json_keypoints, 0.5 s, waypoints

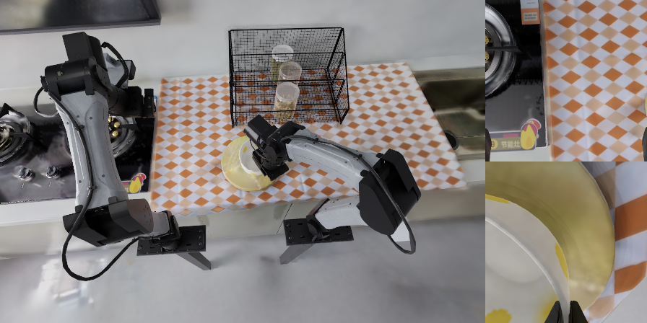R 186 -77 90, 16 10 -98, -85 -49 -19, 6. L 279 269 314, 48 -1 -88, -4 -100 0, 98. Camera -167 9 840, 46 -2 -89, -7 -100 -1
{"right": {"points": [167.6, -89.4, 208.0, 197.4, -70.6, 92.5, 175.5, -83.3, 87.7]}, "left": {"points": [221.6, 271.3, 419.7, 277.0, 210.4, 314.2, 281.1, 328.6, 314.5]}}

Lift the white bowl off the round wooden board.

{"right": {"points": [149.4, -148.9, 246.7, 174.6, -134.2, 129.8, 157.3, -143.8, 126.6]}}
